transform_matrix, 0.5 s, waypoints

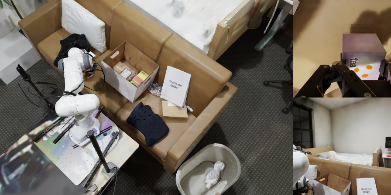R 441 519 72, 16 11 -98, -68 74 -3, 54. Camera -217 -725 1993, 35 30 -89, 65 -76 0
matrix: -0.719 -0.677 0.160 0.441 -0.669 0.736 0.106 0.519 -0.190 -0.031 -0.981 0.072; gripper: 0.054

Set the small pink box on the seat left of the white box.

matrix: -0.725 -0.669 0.166 0.444 -0.661 0.743 0.108 0.522 -0.195 -0.031 -0.980 0.048; gripper: 0.022
